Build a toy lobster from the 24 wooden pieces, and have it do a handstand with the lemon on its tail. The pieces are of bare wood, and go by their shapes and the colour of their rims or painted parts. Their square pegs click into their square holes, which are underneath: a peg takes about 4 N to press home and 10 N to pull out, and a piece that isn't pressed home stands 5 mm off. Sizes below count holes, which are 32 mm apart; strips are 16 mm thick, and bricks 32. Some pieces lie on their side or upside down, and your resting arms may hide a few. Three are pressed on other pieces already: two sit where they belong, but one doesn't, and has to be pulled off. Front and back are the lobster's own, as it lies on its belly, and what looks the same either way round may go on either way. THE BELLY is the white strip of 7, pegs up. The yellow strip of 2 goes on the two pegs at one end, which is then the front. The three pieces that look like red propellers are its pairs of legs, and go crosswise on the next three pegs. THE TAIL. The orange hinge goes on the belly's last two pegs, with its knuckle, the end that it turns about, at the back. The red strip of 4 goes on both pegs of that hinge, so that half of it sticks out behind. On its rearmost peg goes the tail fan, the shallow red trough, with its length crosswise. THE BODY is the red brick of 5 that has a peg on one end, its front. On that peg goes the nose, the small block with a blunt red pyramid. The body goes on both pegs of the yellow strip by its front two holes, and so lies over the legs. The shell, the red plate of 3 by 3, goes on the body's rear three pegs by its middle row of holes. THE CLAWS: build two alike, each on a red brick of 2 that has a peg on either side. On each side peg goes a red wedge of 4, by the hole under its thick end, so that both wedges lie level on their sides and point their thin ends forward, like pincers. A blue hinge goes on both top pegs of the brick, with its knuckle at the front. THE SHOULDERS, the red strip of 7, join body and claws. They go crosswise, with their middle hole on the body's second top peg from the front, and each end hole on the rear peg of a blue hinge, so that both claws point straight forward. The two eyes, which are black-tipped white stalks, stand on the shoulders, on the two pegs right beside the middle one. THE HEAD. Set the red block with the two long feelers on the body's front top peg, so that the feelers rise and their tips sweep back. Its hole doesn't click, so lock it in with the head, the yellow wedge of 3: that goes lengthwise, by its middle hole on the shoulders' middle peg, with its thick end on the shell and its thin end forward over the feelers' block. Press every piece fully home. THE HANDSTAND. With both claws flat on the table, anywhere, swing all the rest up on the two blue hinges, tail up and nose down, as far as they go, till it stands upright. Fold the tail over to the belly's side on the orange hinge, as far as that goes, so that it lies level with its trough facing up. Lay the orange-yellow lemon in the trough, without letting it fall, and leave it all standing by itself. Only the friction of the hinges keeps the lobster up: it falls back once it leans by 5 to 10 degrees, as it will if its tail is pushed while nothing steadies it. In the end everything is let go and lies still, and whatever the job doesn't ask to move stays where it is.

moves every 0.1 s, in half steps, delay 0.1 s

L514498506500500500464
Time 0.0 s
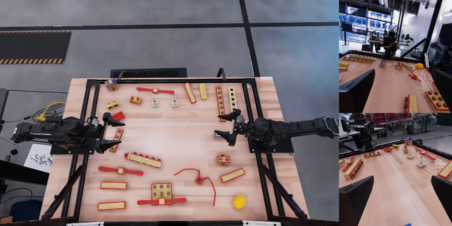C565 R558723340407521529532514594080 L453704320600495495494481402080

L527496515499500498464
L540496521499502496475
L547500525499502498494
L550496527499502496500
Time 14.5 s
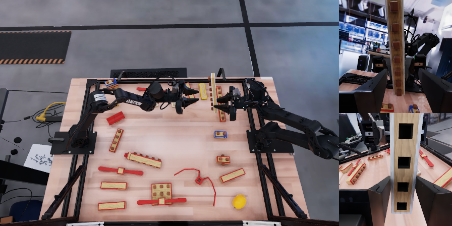C565 R555715362404525509516525595031 L537703366598481493489476404044

R487498500
R487498500502498501490
R490500501
R490498503502498501490
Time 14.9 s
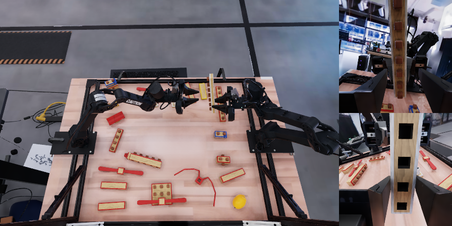C565 R553715362403524508514524596031 L537703366598481493489476404044

R490498501
R490498501501498504490
R494498500
R494500502
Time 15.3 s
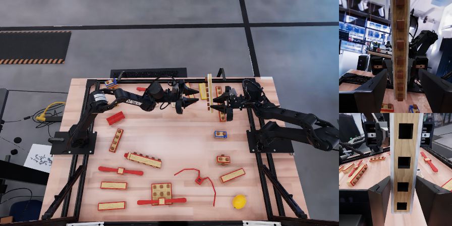C565 R551714362403522507512523597031 L537703366598481493489476404044

R492502500
R489500499
R489500499
R490500501
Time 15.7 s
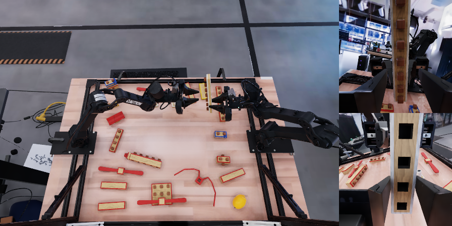C565 R550715362403522507512523597031 L537703366598481493489476404044

R490500501
R494498502
hold
hold
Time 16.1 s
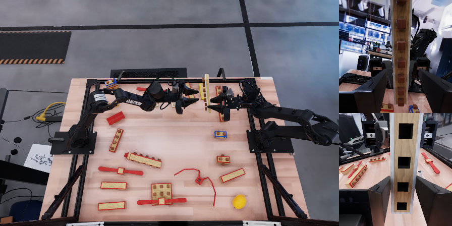C565 R548715362403522507512523597031 L537703366598481493489476404044

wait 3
L508496500499498498500
L516492499
L523490499499498496500
L523494501
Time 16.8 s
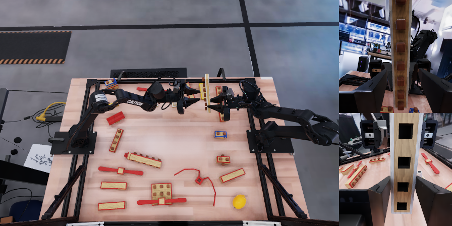C565 R548715362403522507512523597031 L539702365598480494489476403044

L523494501
L521496500
L515498500
L513496500
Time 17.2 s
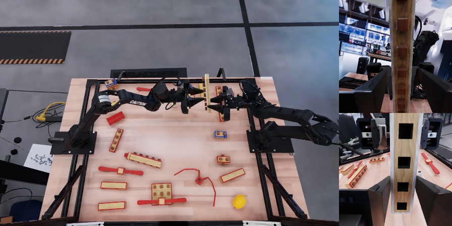C565 R548715362403522507512523597031 L543701365598479494489476404044

L513498500
L511498501
L509500501
L509498501
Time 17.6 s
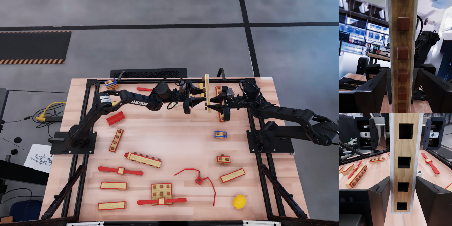C565 R548715362403522507512523597031 L545700365598479494489476404044

L510498499
L510498499
L506498500
hold
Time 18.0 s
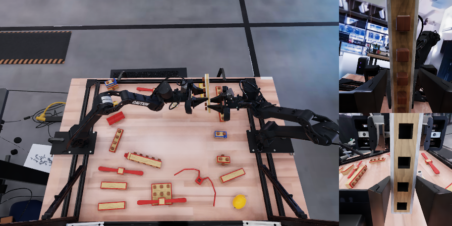C565 R548715362403522507512523597031 L547700365598479494489476404044

L501500502502500499460
L501500502502500499460
L500500500500500500469
L500500500500500500470
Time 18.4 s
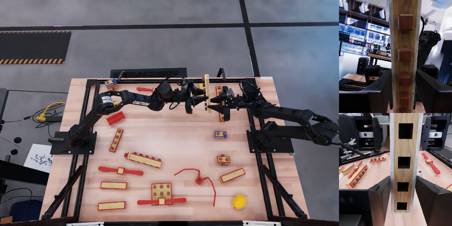C565 R548715362403522506511523597031 L547700365598479494489476403031

L500502500500500500470
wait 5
R500502500500500500514
R499502498500500500510
R499502498500502500509
hold
R512500498
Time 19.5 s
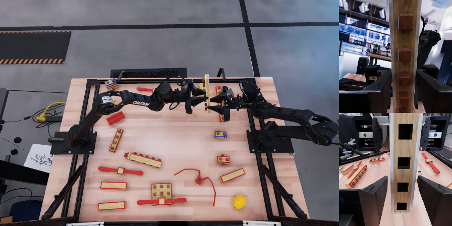C565 R548715362403522507512523596040 L547700365598479494489476404031

R524496497502498499500
R527494494
R523494487507496496500
R519494480511494495500
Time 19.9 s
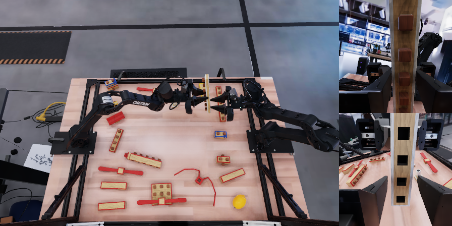C565 R552714362403522507512523597040 L547700365598479494489476404031

R518494478515494493500
R519494480513494496500
R509496476515492495500
R500494473519490494500
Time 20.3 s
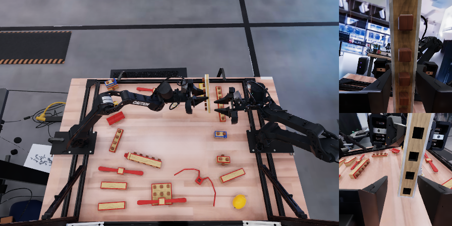C565 R556713357403525504508514599040 L547700365598479494489476403031

R495494470520490492500
R496498478517492493500
R496500478515492493500
R494498475519490494500
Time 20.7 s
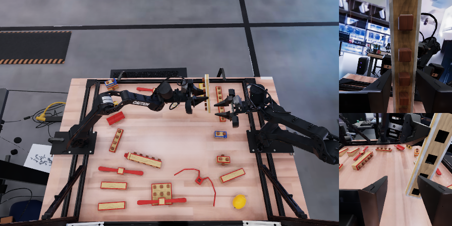C565 R555712352405530501501502600040 L547700365598479494489476403031

R493496471521488494500
R496498480515492495500
R496498478515492495500
R494498475519490492500
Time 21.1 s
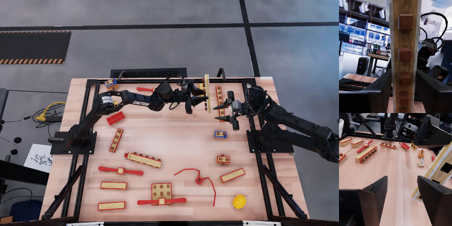C565 R554712348406534498494490599040 L547700365598479494489476403031

R493498471520488492500
R495498483515492495500
R495498485513494496500
R495498483513492496500
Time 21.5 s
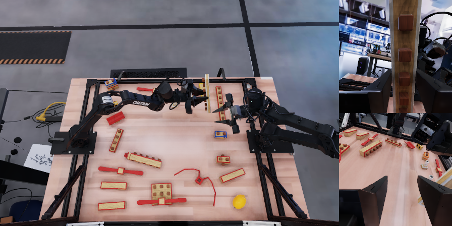C565 R553711343408538495486479597040 L547700365598479494489476403031

R496500478515490495500
R497498482513492496500
R495500483513492496500
R498498492508496500500
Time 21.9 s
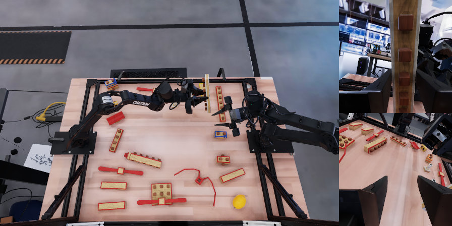C565 R552711339410542493479470593040 L547700365598479494489476403031

R497498490506496498500
R497500490508496498500
R496498487510494497500
R497502490510494497500
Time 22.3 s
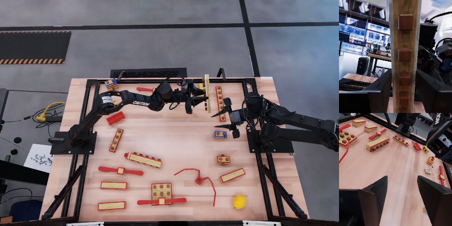C565 R551711337410544492475466591040 L547700365598479494489476403031

R497500490508494498500
R498500492508496498500
R497500490508496498500
R498500492506496498500
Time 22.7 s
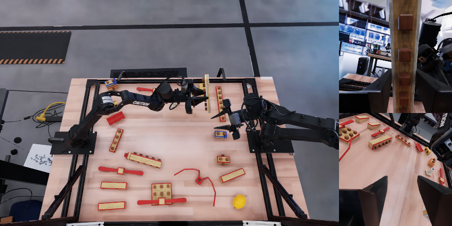C565 R551711335411546491471461588040 L547700365598479494489476403031

R497502490506496498478
R497500490508496498478
R497500490508494498486
R497500490508494498500
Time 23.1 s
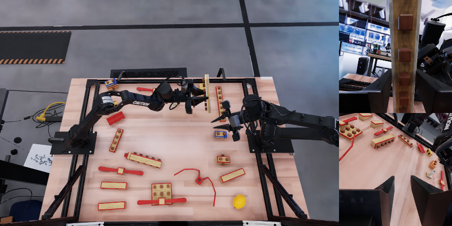C565 R550711334412547491468458585020 L547700365598479494489476403031

R497500490508496498500
R497500490506496498500
R499500496
hold
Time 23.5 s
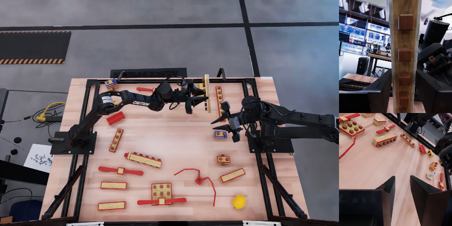C565 R550711332413549490465455582019 L547700365598479494489476403031

hold
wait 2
R498500499502500499500
R495498497506496500500
R488494495512492498500
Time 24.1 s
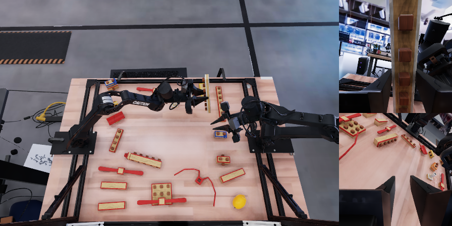C565 R550711332414549490464454581019 L547700365598479494489476403031

R482490495518488497500
R476490491524484495500
R471490486527482494500
R466488483532478495500
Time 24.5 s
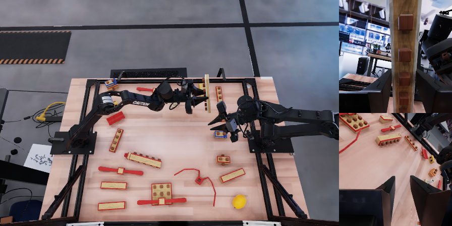C565 R546710330416553488455445571019 L547700365598479494489476403031

R458490479538474493500
R453494475541470492500
R446494468544466493500
R443498463546462492500
